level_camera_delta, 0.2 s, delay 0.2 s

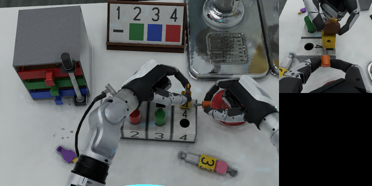R 137 764 387, -86 51 3, 6 3 100, 15, tips 11 116 166, 7 153 174, -1 112 105, -22 117 102, -41 128 102. L 88 729 401, 95 27 -14, 8 23 97, 27, tips 13 112 162, 20 160 176, 17 111 102, 38 117 97, 57 126 93. Camera 843, -2 88 48, 100 3 0

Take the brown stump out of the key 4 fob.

R505491505503502501485t500500500i500500500 L500500500500500500473i500500500
